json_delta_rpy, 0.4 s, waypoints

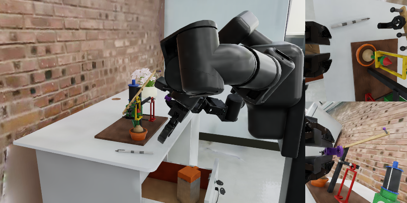R 354 -50 147, 76 60 24, 37 -9 -93, 18. L 317 137 46, 48 -13 -87, -10 -99 9, 19. Camera 55 958 423, 34 -90 -27, -94 -35 0

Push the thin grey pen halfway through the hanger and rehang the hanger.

{"right": {"position": {"x": 0.1, "y": -0.1, "z": -0.1}, "rotation": {"roll": 0.0, "pitch": -0.1, "yaw": -0.1}, "grip": 0.00}, "left": {"position": {"x": 19.5, "y": 55.9, "z": -2.0}, "rotation": {"roll": 5.1, "pitch": 0.8, "yaw": 19.4}, "grip": 0.25}}
